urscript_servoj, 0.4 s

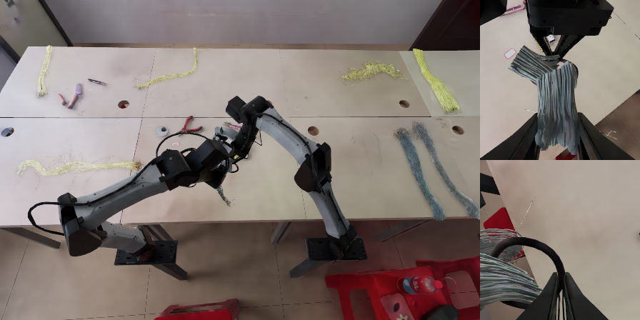R joints 43 135 139 -90 -27 -21, 287 28 160, -26 37 -89, 85 -35 -39, 7. L joints -59 77 76 -56 -14 -19, 207 76 235, 47 -33 -82, -59 -81 -2, 33. Camera -184 31 968, 50 -3 -86, -2 -100 2
servoj([0.7445, 2.3537, 2.4200, -1.5745, -0.4670, -0.3729]) # right
rq_move(237) # right
servoj([-1.0286, 1.3373, 1.3206, -0.9837, -0.2391, -0.3242]) # left
rq_move(168) # left

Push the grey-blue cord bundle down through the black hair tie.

servoj([0.6987, 2.2466, 2.2620, -1.5104, -0.5114, -0.4215]) # right
rq_move(255) # right
servoj([-1.1031, 1.3307, 1.0503, -0.6230, -0.3704, -0.4228]) # left
rq_move(255) # left
